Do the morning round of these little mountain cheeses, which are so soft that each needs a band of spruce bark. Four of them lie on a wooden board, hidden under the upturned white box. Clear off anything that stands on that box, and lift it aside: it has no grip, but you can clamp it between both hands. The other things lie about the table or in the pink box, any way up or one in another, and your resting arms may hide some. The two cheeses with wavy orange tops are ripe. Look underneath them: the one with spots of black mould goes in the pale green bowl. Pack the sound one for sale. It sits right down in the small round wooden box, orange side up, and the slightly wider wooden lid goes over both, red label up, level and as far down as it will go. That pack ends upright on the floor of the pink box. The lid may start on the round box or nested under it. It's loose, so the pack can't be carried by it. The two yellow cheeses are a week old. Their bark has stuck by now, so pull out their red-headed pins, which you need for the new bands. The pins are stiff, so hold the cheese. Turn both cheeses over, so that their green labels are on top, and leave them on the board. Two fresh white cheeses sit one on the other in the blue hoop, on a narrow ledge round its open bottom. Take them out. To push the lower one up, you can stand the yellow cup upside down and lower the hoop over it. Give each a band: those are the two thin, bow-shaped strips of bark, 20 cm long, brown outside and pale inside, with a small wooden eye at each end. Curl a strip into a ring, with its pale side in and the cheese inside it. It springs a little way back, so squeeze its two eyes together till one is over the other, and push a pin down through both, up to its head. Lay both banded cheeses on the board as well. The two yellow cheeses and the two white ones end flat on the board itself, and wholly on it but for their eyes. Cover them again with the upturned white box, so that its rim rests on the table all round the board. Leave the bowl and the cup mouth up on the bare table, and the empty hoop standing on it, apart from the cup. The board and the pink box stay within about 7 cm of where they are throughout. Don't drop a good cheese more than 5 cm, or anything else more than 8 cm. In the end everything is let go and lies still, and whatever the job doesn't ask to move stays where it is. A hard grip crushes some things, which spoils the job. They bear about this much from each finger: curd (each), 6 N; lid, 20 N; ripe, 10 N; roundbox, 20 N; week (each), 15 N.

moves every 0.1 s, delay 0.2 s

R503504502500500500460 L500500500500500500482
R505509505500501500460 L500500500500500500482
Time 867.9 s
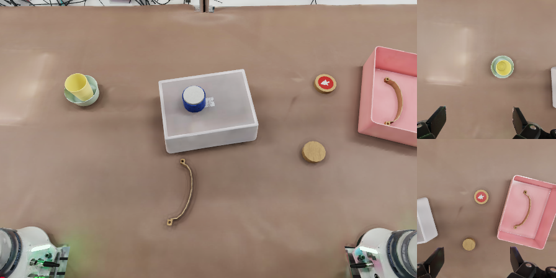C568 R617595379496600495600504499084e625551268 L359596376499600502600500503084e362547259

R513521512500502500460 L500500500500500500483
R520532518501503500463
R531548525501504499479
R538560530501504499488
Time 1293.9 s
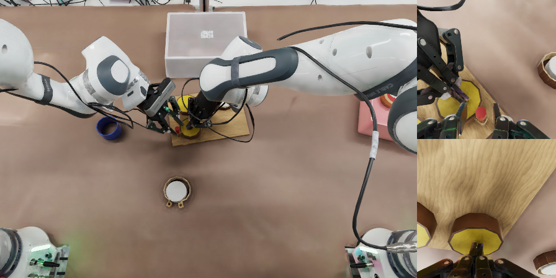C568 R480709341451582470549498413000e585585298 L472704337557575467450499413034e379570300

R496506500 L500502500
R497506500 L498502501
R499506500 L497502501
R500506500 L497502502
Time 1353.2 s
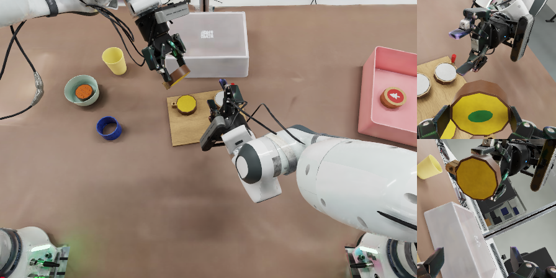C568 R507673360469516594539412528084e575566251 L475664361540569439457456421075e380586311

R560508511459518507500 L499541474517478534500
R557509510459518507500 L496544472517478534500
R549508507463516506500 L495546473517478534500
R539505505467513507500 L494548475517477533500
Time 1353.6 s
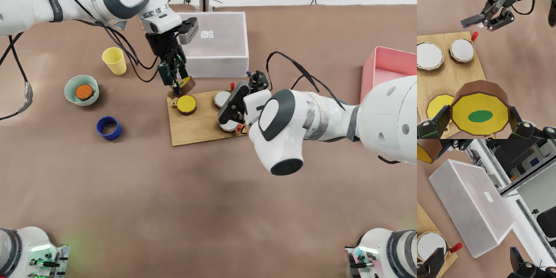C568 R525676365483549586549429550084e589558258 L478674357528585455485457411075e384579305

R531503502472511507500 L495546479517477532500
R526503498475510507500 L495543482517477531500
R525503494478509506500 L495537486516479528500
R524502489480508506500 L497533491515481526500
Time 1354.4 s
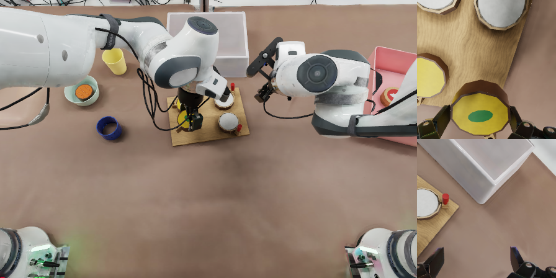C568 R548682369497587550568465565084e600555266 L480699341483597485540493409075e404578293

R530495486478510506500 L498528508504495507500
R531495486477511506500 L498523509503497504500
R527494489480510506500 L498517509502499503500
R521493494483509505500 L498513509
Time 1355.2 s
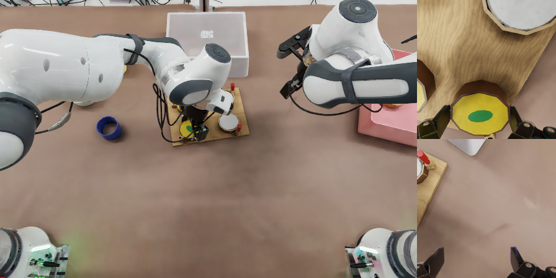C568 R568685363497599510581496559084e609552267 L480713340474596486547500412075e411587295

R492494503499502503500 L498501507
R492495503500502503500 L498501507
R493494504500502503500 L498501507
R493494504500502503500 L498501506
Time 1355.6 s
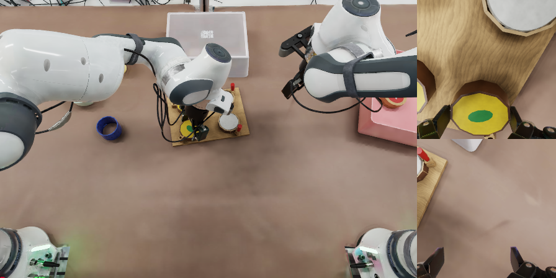C568 R568684362497600509581498559084e609552267 L480713340474596486547500412075e411587295

R493494504500502503500 L498501506
R493494504500502503500 L499501505
R493494504500502503500 L499501504
R495495504 L499501504
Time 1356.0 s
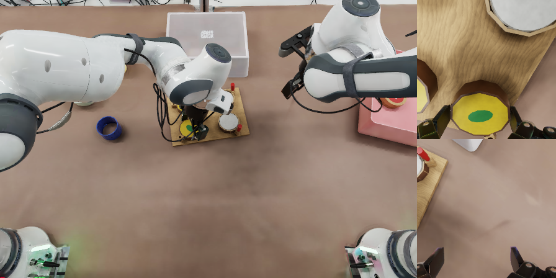C568 R567684362496600509581498559084e609552267 L480713341474596487547501412075e411587295

R497496503 L499501505
R499498502 L499501505
L499501504
L499501504
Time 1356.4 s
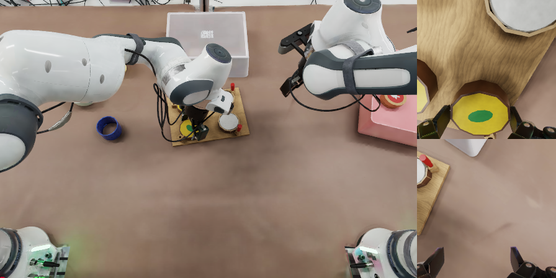C568 R566683363494599509582499558084e609552267 L480713341474596487547501412075e412587295

L499501504
L499501504
L499501504
L499501504
L499501503
L500501502
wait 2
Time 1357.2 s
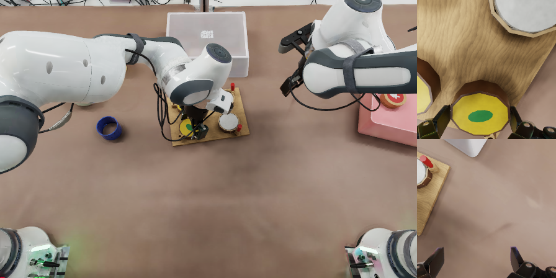C568 R566683364494599509582500558084e609552267 L479714342473596488547502412075e412587294

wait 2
L500500501500500499509
L500500500500500499509
L500500500500500499509
hold
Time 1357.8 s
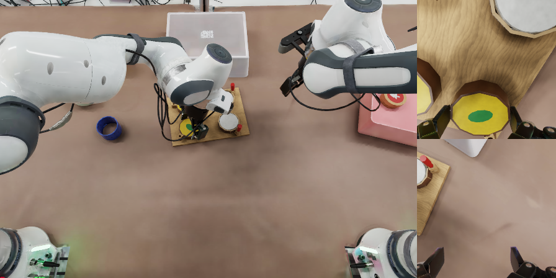C568 R566683363494599509582500558084e609552267 L479714342473596489547503412079e412587294

hold
hold
hold
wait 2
L499501498
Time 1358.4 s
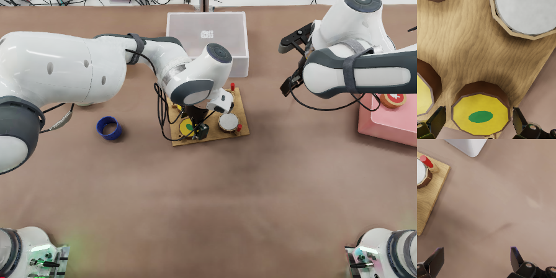C568 R566683363494599509582500558084e609552267 L480714342474596489547503412084e412587294

L499495498
L499490498
L498475501500497499500
L497461504500495499500
L490454522501486497500
L484453537500479496500
L480466546499475495500
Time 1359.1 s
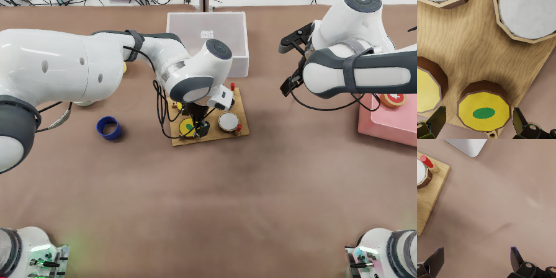C568 R566683363494599509582500558084e609552267 L480709344475596490549504413084e411586294

L479480550499474494500
L486503534498479495500
L494519518498484496500
L505524504498490497500
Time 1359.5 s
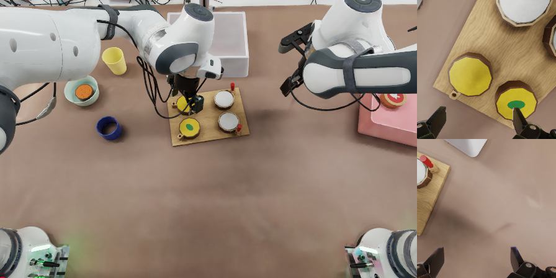C568 R566683363494599509582500558084e609552267 L473699361483598488569503428084e405583296

L510524497498494498500
L510515495497497499500
L510507496498498498500
L510500498498498498500
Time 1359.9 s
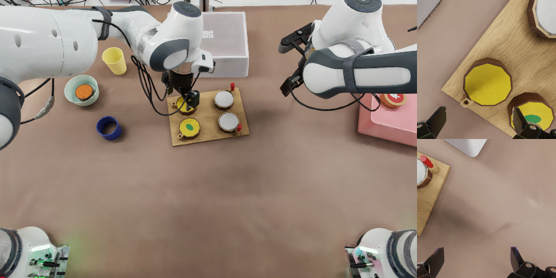C568 R566683363494599509582500558084e609552267 L472705362485598487574503433084e404584299

L509498498498498498500
L509498498498498498500
L508499497498498499500
L507499497498498499500
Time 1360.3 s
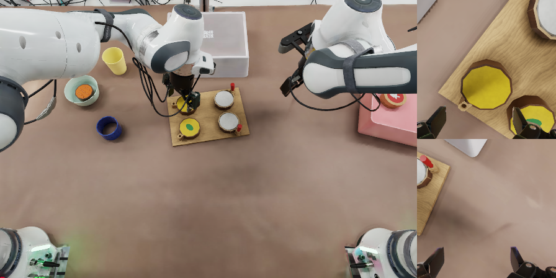C568 R566683363494599509582500558084e609552267 L472706363485598487574502433084e405585299

L507499496498498499500
L507500496498498499500
L507500496
L507500496
L507500496
L507500497
L506500497
L504500498
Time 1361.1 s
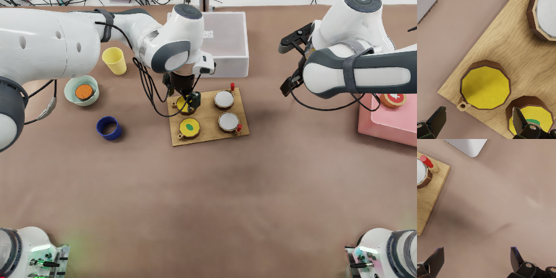C568 R566683363494599509582500558084e609552267 L473706362485598486575502434084e405586299

L503500499
L502500499
L502500499
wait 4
L501505500
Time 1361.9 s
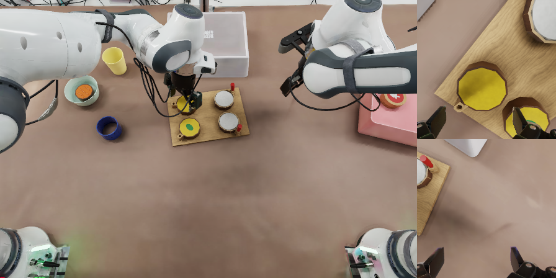C568 R566683363494599509582500558084e609552267 L474706362486598486575501434084e405586299

L501510500
L501517500
L501520501
L501517502
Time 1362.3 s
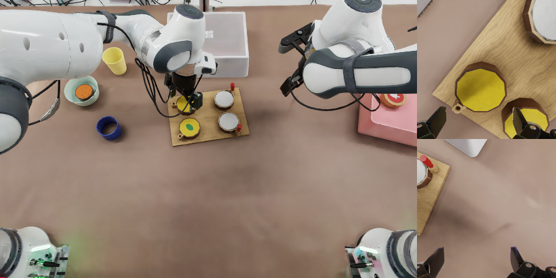C568 R566683363494599509582500558084e609552267 L474707362486598485576501434084e406587300

L503514506
L505510508
L506508509
L506508510
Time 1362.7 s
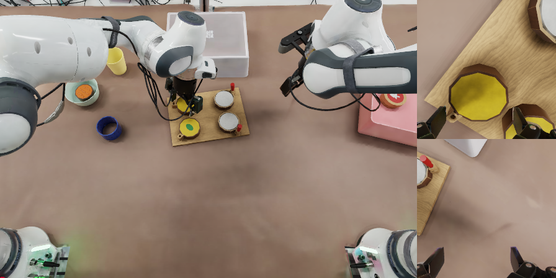C568 R566683363494599509582500558084e609552267 L474712361485597483576500435084e407590301

L506507510
L506507511
L505505510
L503502508
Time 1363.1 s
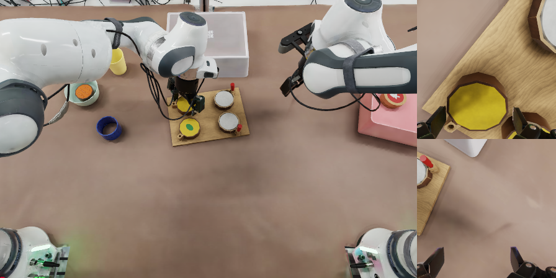C568 R566683363494599509582500558084e609552267 L476714363486598483576500435084e408593302

L500501506
L498499504
L498499503
L497499503
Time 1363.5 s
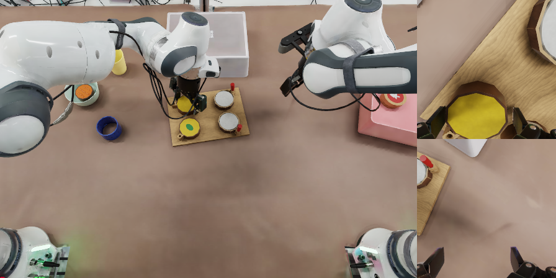C568 R566683363494599509582500558084e609552267 L477715364487598484576499435084e409595303

L497499503
L497499503
L497499503
L497499502
L498499502
L498500501
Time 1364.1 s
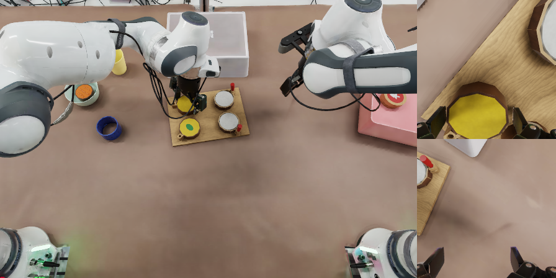C568 R566683363494599509582500558084e609552267 L477715364487598484576500435084e409595303

L498500501
L498500501
L498500501
L498500501
L498500501
L498500501
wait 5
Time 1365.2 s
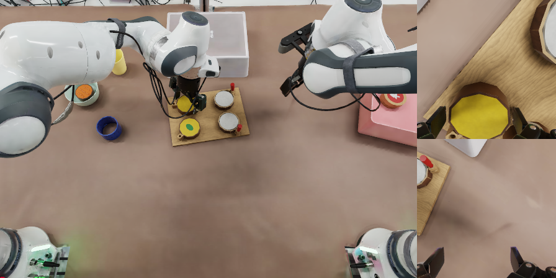C568 R566683363494599509582500558084e609552267 L477715365486598485576500435084e409595303

hold
R495498502498502502500 L500499499500500500490
R491497504496504504500 L500499499500500500490
R482493508493508508500 L500499499500500500490
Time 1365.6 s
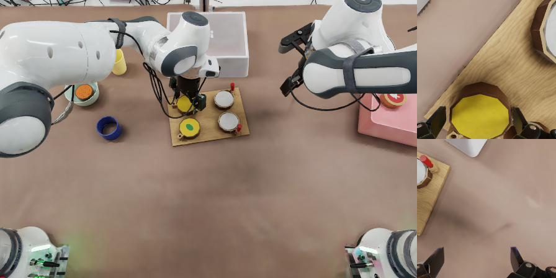C568 R566683363494599509582500557084e609553267 L477715365486598485576501435084e409595303

R474490514491511510500
R463487521487515515500 L500495499
R454484527484519518500 L500490499
R447483532481522521500 L500477503500500494500
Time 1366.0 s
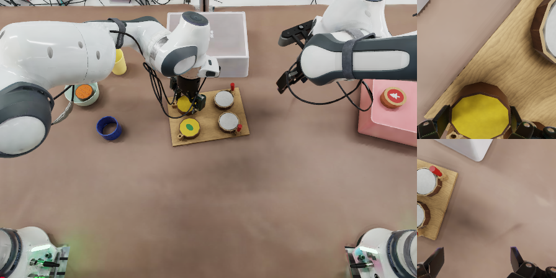C568 R561681364485599502586512549084e608553269 L477715365486598485576501435075e409595303

R444483535480524522500 L499465507499501488500
R443483536479524523500 L498455514499502479500
R443484536478525523500 L496450516498502471500
R442483535477526523500 L494452516497503464500
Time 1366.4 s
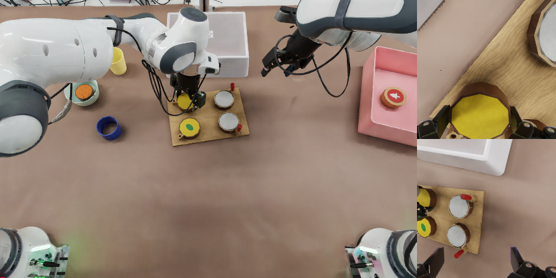C568 R545674370460591490588541525084e603557276 L478711367490598486574498433075e407593303

R442482535477526523500 L492456513497503460500
R442481534477526523500 L492459512498503459500
R442481533477526523500 L494460512499503458500
R444481532476526523500 L496458515499503459500
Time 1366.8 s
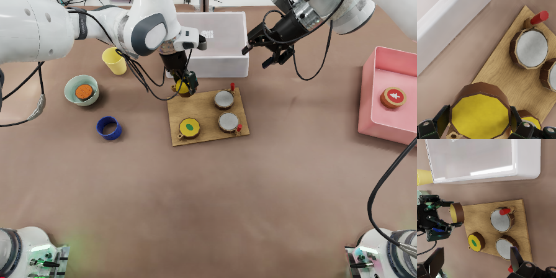C568 R527668379434574486575565491084e600564285 L477698376523596483566472430075e393584306

R445481531476526523500 L498455519499503459500
R449483529475526524500 L500452524499502458500
R452484528476525524500 L503451528499502457500
R458488526476525523500 L504451530498503456500
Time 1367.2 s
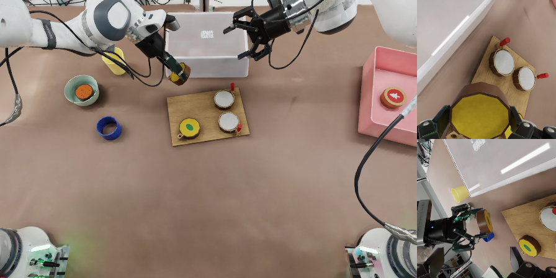C568 R510661388414550492549577458084e598570292 L474687381557579479545448427075e375582310

R463491524477524521500 L506449534498503455500
R461494524481520516500 L507448539498502456500
R458494523484516512500 L507448541497501456500
R459497521488512508500 L507451539497500460500
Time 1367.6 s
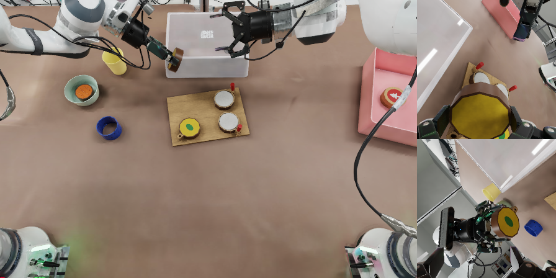C568 R495655395403523509511572432084e595575296 L472675388583548473514434426075e361591317

R461501518490509506500 L506454537497500463500
R470506514493506503500 L505459533498499469500
R478509511495504501500 L504462530498498474500
R486510509496502499500 L503466526498497479500
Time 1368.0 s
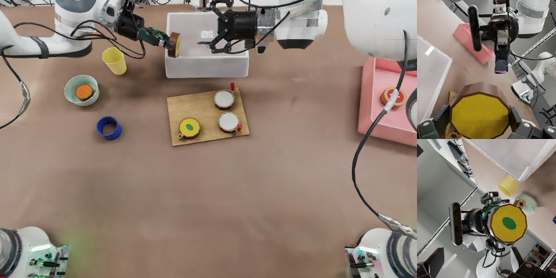C568 R485653398402515516499567426084e593578298 L473667394592522468492431428075e355604322

R492508507497502498500 L503468523498497482500
R495507506497502498500 L503472518499497487500
R496506504498502498500 L504476515499497490500
R497506503498502498500 L504478513499497492500
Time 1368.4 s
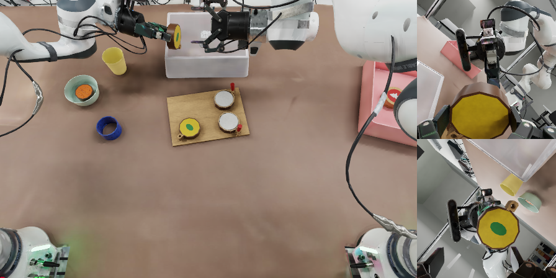C568 R482653400402514516497566425084e591581299 L473663398594507467480433429075e356614324

R497507502497502498500 L504479511499497493500
R497507502498501498500 L503480511499497493500
R497507502498501498500 L503480511499497494500
R497507502498501498500 L502481510499497494500
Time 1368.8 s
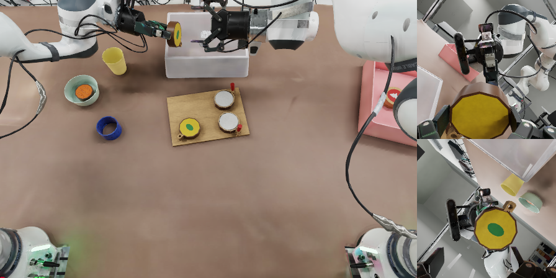C568 R482653400402514517496566425084e591582299 L473662399594506467479433429075e356616325

R497507502498501498500 L502481510499497494500
R497507502498501498500 L502482510498497494500
R497507502498501498500 L502482510498497494500
R497505501 L502482510498497494500
R498503501 L502482510498497494500
L502482510498497494500
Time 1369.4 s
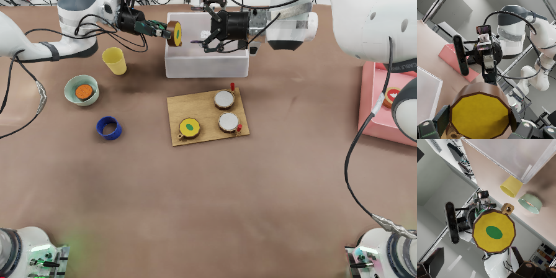C568 R481655401403515517496564424084e590582300 L473662399594506467479433428075e356616325

L502484508499497494500
L501489506499498496500
L500494503
L499497502
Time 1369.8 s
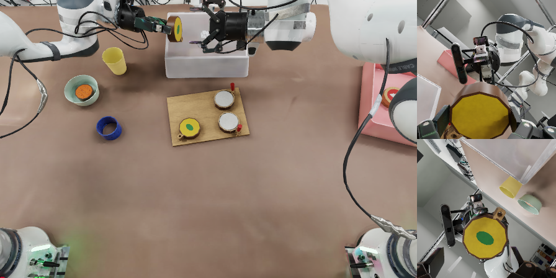C568 R480655401403515517496564423084e590583300 L474658401595501469477434429075e357617325

L499498501
L499498501
L499498501
R499500498 L499497501
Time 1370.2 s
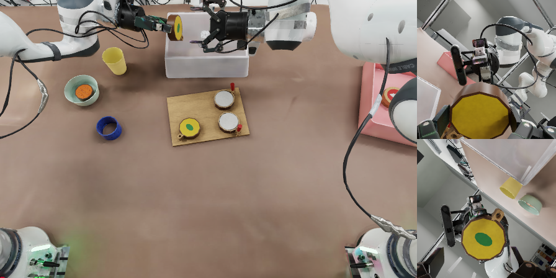C568 R481655401403515518496564423084e590583300 L474658402595501469477434429075e357617325

R499500498 L499497500
R500500498 L499497500
L499497500
L499498500
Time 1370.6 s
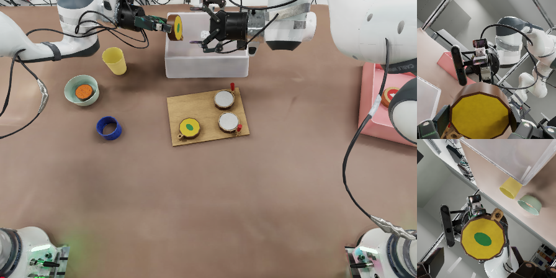C568 R481655401403516518496564423084e590583300 L474658402595501469477434429075e357617325

L499498500
R496497497 L499498500
R492495494499500500500 L499498500
R483491490498501500500 L499498500
R475487487 L499498500
R473488489 L499498500
R473490493
